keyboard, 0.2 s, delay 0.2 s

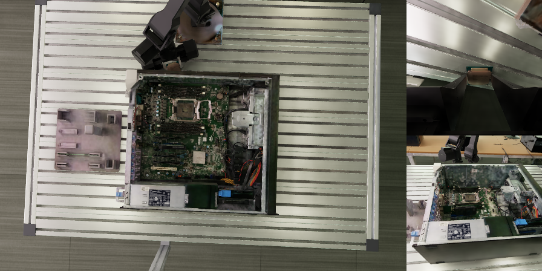R -102 1385 295, 11 94 -34, 96 -1 29, 42. Camera 1399, 0 100 5, 100 0 0

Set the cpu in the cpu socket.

> d1 r10 w5 x6
